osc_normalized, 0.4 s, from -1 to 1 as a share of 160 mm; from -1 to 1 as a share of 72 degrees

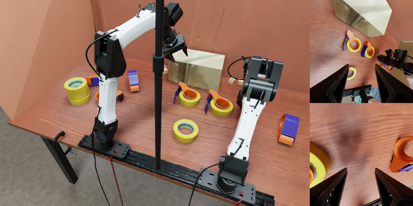R 409 -315 72, -6 -27 -96, -15 -95 27, 59. L 394 52 299, 38 -38 -85, 29 -82 49, 57. Camera -396 -123 733, 70 26 -67, 35 -94 0

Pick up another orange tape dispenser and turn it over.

[0.014, -0.345, 0.020, -0.362, 0.116, 0.286, -0.20, 0.000, 0.000, 0.000, 0.000, 0.000, 0.000, -0.13]
